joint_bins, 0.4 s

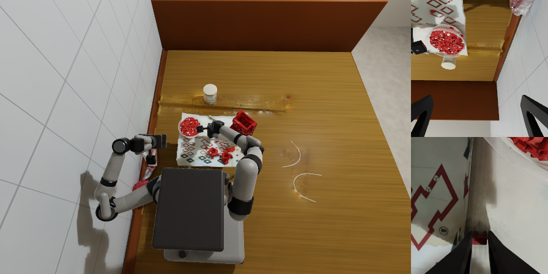R joints -40 15 -61 -71 -18 35 -59, 483 -23 14, -1 17 -99, 100 7 0, 16. L joints 52 77 111 -141 14 -68 -85, 281 258 352, 55 0 -83, -1 100 -1, 89. Camera -194 -30 1315, 46 3 -89, 3 -100 -2

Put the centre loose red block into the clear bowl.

128 128 128 128 128 128 129 14 128 128 128 128 128 128 128 253
